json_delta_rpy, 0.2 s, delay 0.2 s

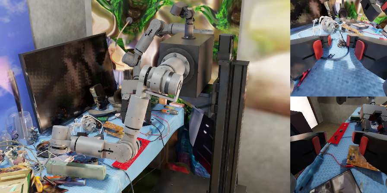R 267 18 106, -33 82 -47, 93 37 0, 106. L 454 170 32, 19 -92 -34, -98 -20 1, 71. Camera -420 1593 866, 35 -87 -34, -93 -37 0

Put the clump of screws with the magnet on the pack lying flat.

{"left": {"position": {"x": 3.5, "y": 0.3, "z": 0.1}, "grip": 0.75}}
